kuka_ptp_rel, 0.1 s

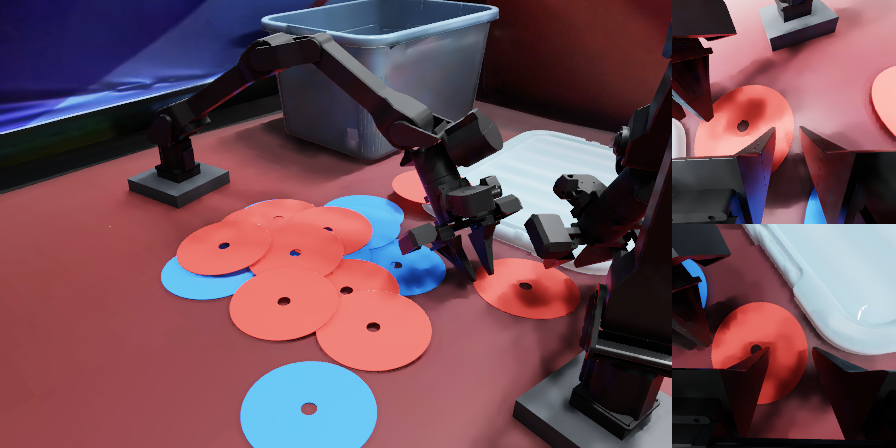R joints -58 86 34 -20 -20 -31, 225 -268 38, 13 44 -89, 86 -50 -12, 49. L joints 6 147 115 -18 21 34, 123 -187 32, -17 -67 -72, -92 37 -13, 26. Camera -516 -527 499, 62 62 -49, 71 -71 0

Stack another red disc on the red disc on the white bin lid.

R: PTP_REL {A1 -0.04, A2 0.29, A3 -0.30, A4 0.56, A5 0.13, A6 0.02}
R: GRIP(49.9)
L: PTP_REL {A1 0.02, A2 -0.11, A3 -0.68, A4 0.96, A5 0.10, A6 0.00}
L: GRIP(25.5)
